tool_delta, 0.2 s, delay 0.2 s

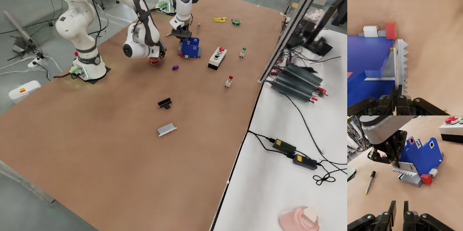R -15 767 1129, 55 43 71, 56 44 -70, 17. L 108 777 1262, 4 95 31, -99 0 12, 4. Camera 863, 5 80 60, 100 -6 0

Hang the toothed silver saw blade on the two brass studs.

R500500500 L501491502500500499496
